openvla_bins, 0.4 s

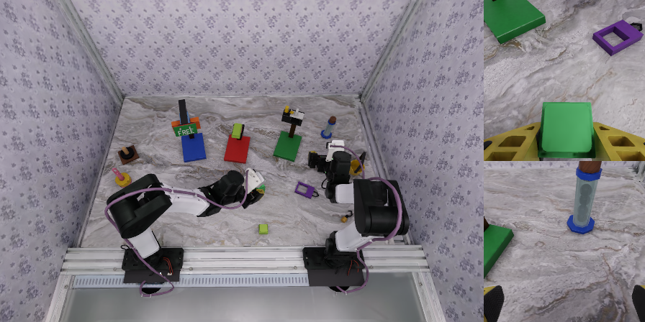R 334 -29 1041, 9 -54 83, 100 5 -8, 93. L 60 98 977, 71 -11 69, 53 74 -42, 31. Camera 957, -1 -50 -86

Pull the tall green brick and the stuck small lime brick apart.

128 128 128 128 128 128 255 125 124 122 128 129 136 54
